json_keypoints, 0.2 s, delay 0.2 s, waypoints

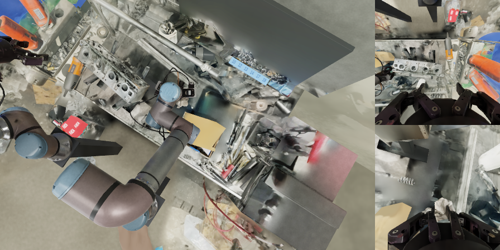R 579 -122 73, 22 6 -97, 97 8 22, 34. L 371 339 421, 51 -1 -86, 1 100 -1, 88. Camera 362 -325 1170, 10 7 -99, 54 -84 0
{"right": {"points": [552.9, -129.8, 190.0, 552.8, -124.4, 67.2, 605.2, -119.9, 79.1]}, "left": {"points": [310.8, 340.0, 524.8, 371.9, 392.7, 421.0, 371.0, 285.1, 421.6]}}

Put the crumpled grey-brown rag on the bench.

{"right": {"points": [551.1, -125.9, 181.5, 567.1, -119.3, 62.3, 587.3, -117.7, 66.9]}}
